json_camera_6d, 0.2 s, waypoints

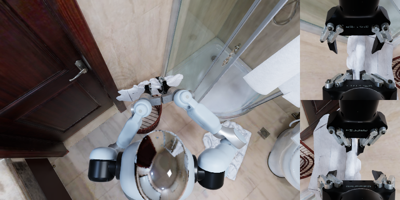R 47 -111 1173, -43 -36 83, -18 -87 -47, 85. L 1 -102 1174, 13 -50 86, 17 86 47, 15. Camera 1954, 1 -30 -95
{"right": {"position": [0.047, -0.111, 1.173], "rotation": [-0.883, 0.351, -0.312, -0.178, -0.865, -0.469], "gripper": 0.085}, "left": {"position": [0.001, -0.102, 1.174], "rotation": [0.977, -0.082, -0.196, 0.168, 0.864, 0.474], "gripper": 0.015}}

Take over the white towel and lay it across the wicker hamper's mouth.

{"right": {"position": [0.046, -0.112, 1.177], "rotation": [-0.882, 0.352, -0.312, -0.180, -0.865, -0.468], "gripper": 0.085}, "left": {"position": [0.001, -0.102, 1.174], "rotation": [0.977, -0.082, -0.196, 0.167, 0.864, 0.475], "gripper": 0.009}}
